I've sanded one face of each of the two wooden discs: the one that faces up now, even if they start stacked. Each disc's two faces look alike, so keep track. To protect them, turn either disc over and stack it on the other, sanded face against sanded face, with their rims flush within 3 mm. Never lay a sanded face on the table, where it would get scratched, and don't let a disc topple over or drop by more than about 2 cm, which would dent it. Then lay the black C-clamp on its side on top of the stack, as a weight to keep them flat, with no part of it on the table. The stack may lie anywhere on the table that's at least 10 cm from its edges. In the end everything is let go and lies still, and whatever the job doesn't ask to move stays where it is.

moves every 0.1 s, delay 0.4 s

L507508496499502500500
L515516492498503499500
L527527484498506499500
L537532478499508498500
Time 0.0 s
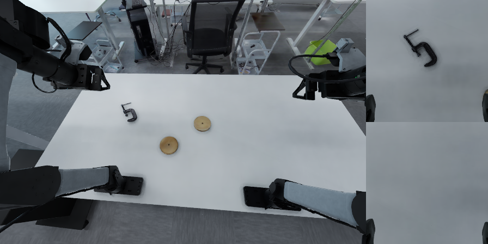C560 R595580321503590544600500493098 L419577334500590544600504492098

L544539472498509498500
L547544471497509497500
L548548471495508497500
L547549471495507497500
L547549471495507497500
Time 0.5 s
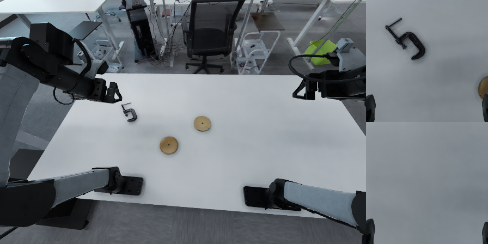C560 R595580321503590544600500493098 L431590328506592539598501480098

L546550471495506497500
L546550471495506497500
L546550471495505497500
L540549476492504500500
L533551481489502504500
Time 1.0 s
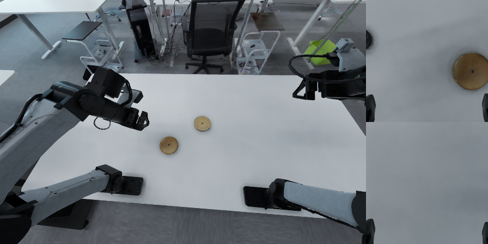C560 R595580321503590544600500493098 L453613316516595528592496462098

L521546491488499509500
L512539498488498511500
L507527503491498510500
L509516508495499506500
L512503510499499502500
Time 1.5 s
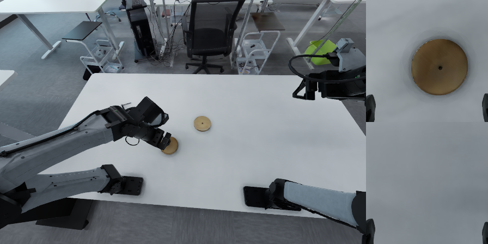C560 R595580321503590544600500493098 L469634307516598515588493453098

L511499509
L510496508
L509495507
L509494508503500498500
L509494507503500498500
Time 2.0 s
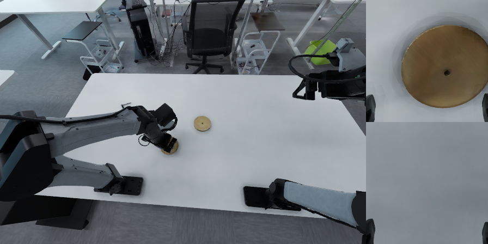C560 R595580321503590544600500493098 L470644307503600502589498455098

L507496506
L504498503
L502499502
hold
hold
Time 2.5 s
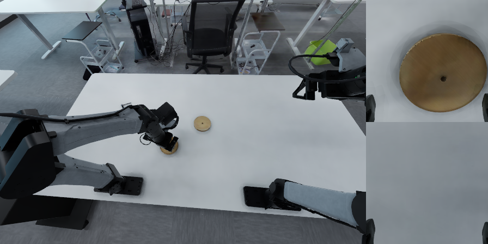C560 R595580321503590544600500493098 L471643309504600504589498455098

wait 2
L503501499499501501500
L505502499499502501500
L507503498499503501500
L506503498499503501500
L507503498499503501500
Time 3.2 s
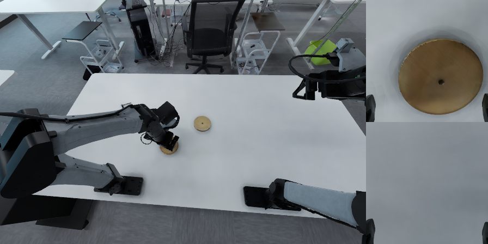C560 R595580321503590544600500493098 L472643309504600505589498455098

L507503499
L505505499498502502500
L502507499498501502500
L500508499497500503500
L499506499498500502500
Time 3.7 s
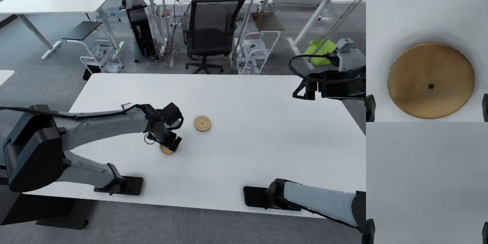C560 R595580321503590544600500493098 L475645308503600503588499452098

L500506499498500502500
L499507499498500502500
L499506499
L499505499498500502500
L500505500
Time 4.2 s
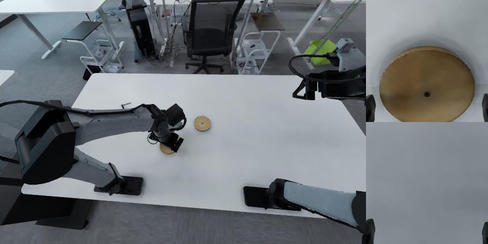C560 R595580321503590544600500493098 L476647309500600500587500451098

L500506500498500502500
L499505499
L499503499
hold
hold
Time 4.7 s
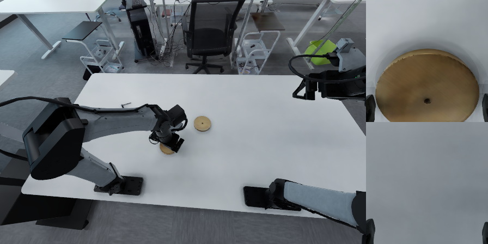C560 R595580321503590544600500493098 L476650309497600498587501451098

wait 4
L499501499499500501482
L499501499499500501482
L499501499499500501490
L499501499499500501491
L499501499499500501491
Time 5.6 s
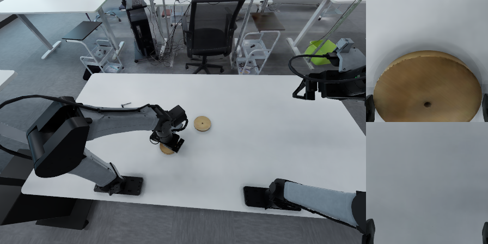C560 R595580321503590544600500493098 L476650309497600498587502451090

hold
hold
L500490500503500496490
L500479500506500493490
R492502500503496502500 L502464502507499484490
R485504501505493504500 L505452503508498477490
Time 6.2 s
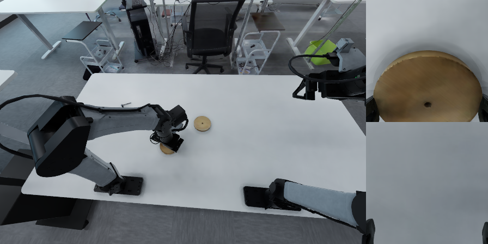C560 R595580321503590544600500493098 L476650309496600497587502451090

R470508501510486508500 L508455505500496471490
R457507500514481511500 L511463506493496468490
R444507498517475515500 L514469505487497466490
R438508498519472517500 L519467503486499463490
R434510498519470518500 L522462503487500461490
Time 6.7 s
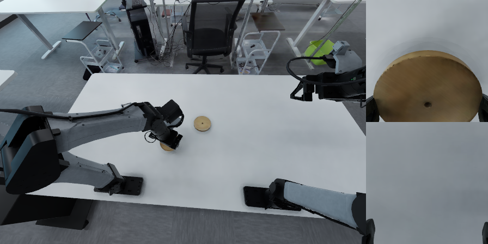C560 R593583322499588547600503497098 L478638311515599506588489454090

R433511497518469518500 L524457503488500459490
R433510495518468519500 L524454503488500458490
R433510493517468519500 L523453503488499458490
R434510491516468519500 L521455502486499459490
R434510490516469519500 L519458499483499460490
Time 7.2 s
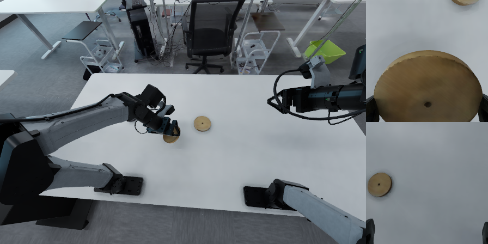C560 R573588323468572562594515531098 L481630316552585494580449468090

R436511488515469519500 L515462496480499462490
R438512486513469519500 L512465494478499464490
R440513485511470518500 L508471491477500470490
R442518486508470517500 L503478488474502476490
R446521485505471516500 L500486487474503483490
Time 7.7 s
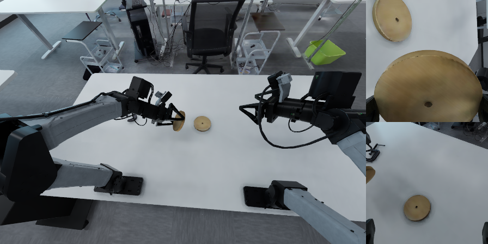C560 R550594325432543559570515570098 L489616324588548494545414475090

R449522485503472514500 L498492489475503488490
R452521485501475512500 L496496491478502492490
R454520486500478510500 L496498493481502494490
R457516489497484506500 L496500493484501496490
R458513492494489503500 L496501494486501497490
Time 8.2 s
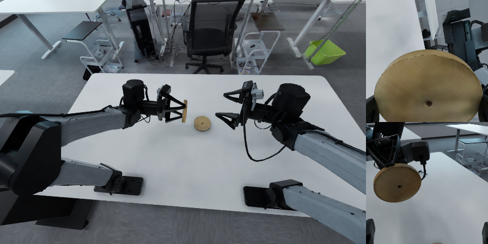C560 R527598325407512536536501593098 L494606326599513492511402483090

R465502497496495502500 L496502494489501498490
R471493504 L497503495492501499490
R481490507 L496504494494501500490
R487491508 L496503494497501500490
R492492507 L496502494
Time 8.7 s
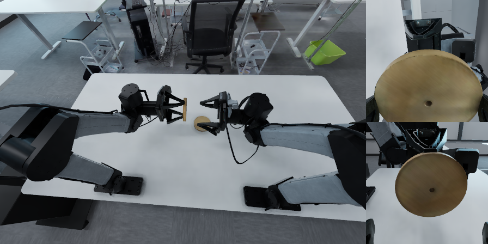C560 R510605320401504513513502599098 L495604326600503491502400496090

R495493506 L496502494
R496493504 L497501495
R496492504 L497499497
R496492504 L498497499
R496492503 L498497499
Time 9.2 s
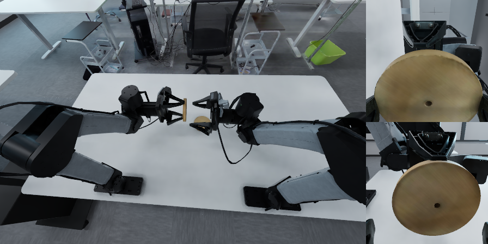C560 R505605321401504514515502599098 L495605325600502490502400502090

R497494503 L498497500
R498497502 L499497500
R499498501 L499497500
L500497500
L500498500
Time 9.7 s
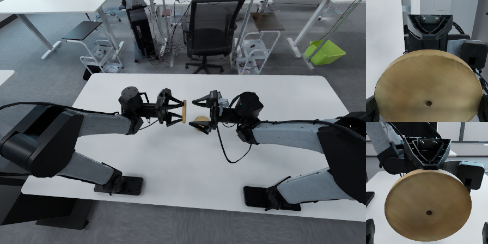C560 R505603322401503515515502599098 L494606324599502489503400502090

hold
hold
hold
R497501500500499500500
R494502500
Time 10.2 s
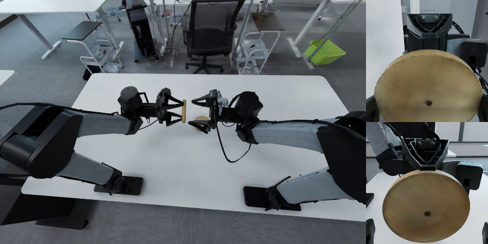C560 R504603322401502515515502599098 L494605324599502490502400501090

R495502500
R495502501499499500500
R494501501499498500500
R494501501
R494502500
R493502500500498500500
R495502500
R495502500
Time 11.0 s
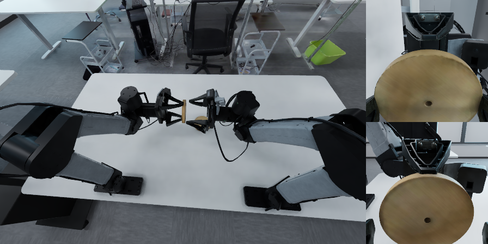C560 R502603322401502513513502599098 L494605324599502490502400501090

R495501500500498500500
R495502500
R496502501
R497502499
R499501499
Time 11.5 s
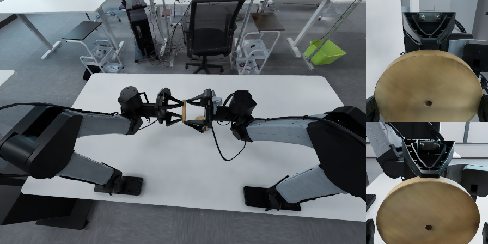C560 R499603322401502511511502599098 L494605324599502490502400501090

hold
hold
hold
hold
hold
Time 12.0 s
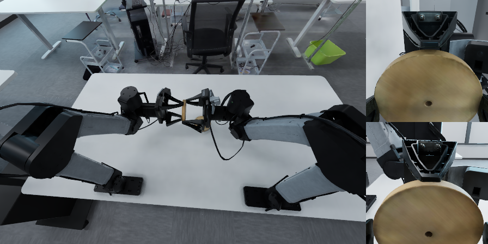C560 R498603322401501510510501599098 L494605324599502490502400501090

hold
hold
R500502500499499499482
R500502500499500499482
R500501500500500499490
R500501500500500500491
R500501500500500500491
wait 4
L500500500500501500514
L500500500500501500509
L500500500500500500506
hold
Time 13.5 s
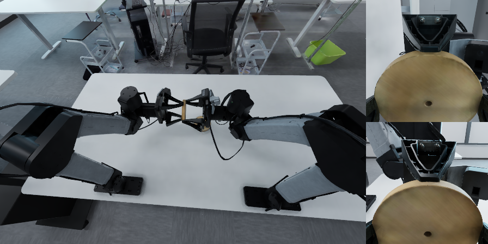C560 R498603323401502510511501599090 L494605324599502489502400501090

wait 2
L489500502500496500500
L477500503500492500500
L461501506500486503500
L453504508500483506500
R503501501498501496490 L459506508502487508500
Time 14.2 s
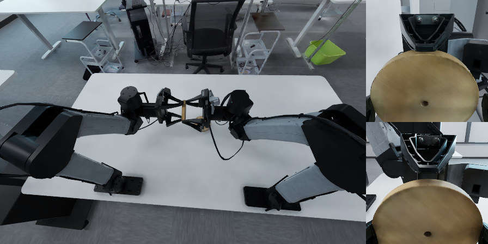C560 R498604323401502510511502599090 L494605324599502490502400501097

R505504502497503493490 L469507507505491510500
R510502504498506488490 L477508508506495512500
R513495507501508486490 L479500513511497514500
R516494512503511481490 L475498519514497518500
R518495516504512478490 L470502522515496521500
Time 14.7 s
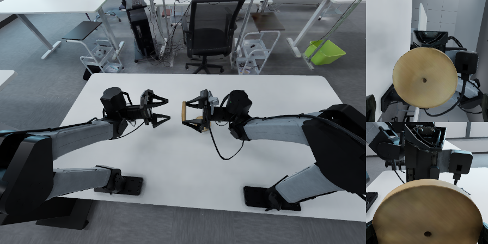C560 R498609322401509510511511599090 L477609326599513509511402514097

R521498520505513476490 L463508528515495527500
R521499522505513474490 L457517531510494532500
R522502523503514473490 L452522532506494535500
R522502523502514473490 L450524532504493537500
R522504523501514472490 L448526531501492538500
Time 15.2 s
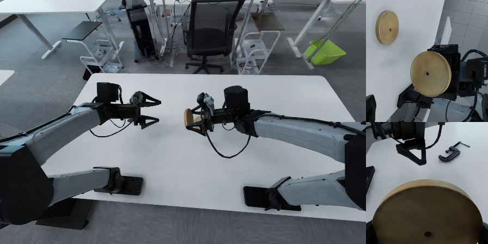C560 R504616322411543515527522594090 L466610329592536515533408521097

R520509520499513471490 L446527529497491538500
R520516519496513470490 L444529528494489538500
R522519518494513470490 L442529527493488538500
R523518519494514470490 L441528525492487538500
R522516519494515470490 L440527524492486539500
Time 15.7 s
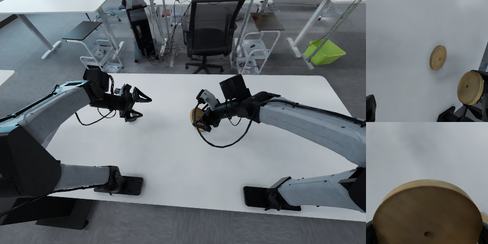C560 R513620327438576523550515585090 L449616339565572523568431525097

R518522519494514472490 L444528522491487536500
R515528519494512475490 L448529520489487534500
R509534518494509481490 L461535517487490525500
R503536516494506486490 L474539514486493517500
R498530512495503491490 L486536510488495510500
